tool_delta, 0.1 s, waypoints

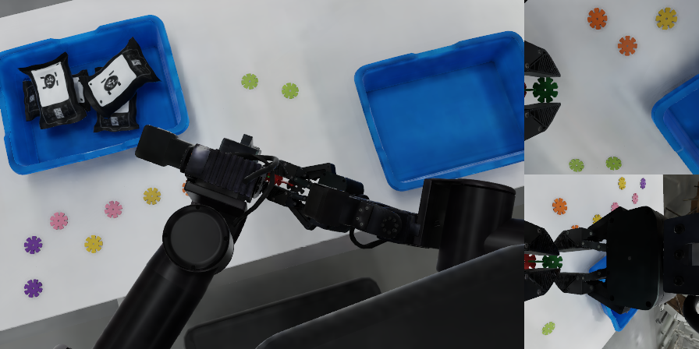R 9 872 195, -73 55 41, 32 -26 91, 15. L -27 901 215, 10 96 25, 33 -26 90, 31. Camera 1008, 0 97 22, 100 0 0

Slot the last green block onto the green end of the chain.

R498500500500500500501 L504500500500501499484
